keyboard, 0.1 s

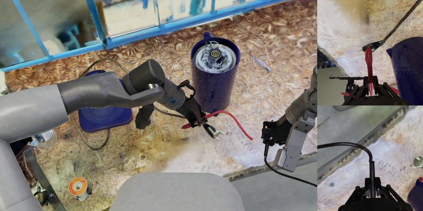R 230 787 385, -26 97 5, -91 -26 32, 11. L 54 727 434, 51 85 11, -16 -3 99, 10. Camera 845, -8 83 55, 100 9 0

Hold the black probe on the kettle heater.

R> a5 r1 s4 j3 x11 L> x10
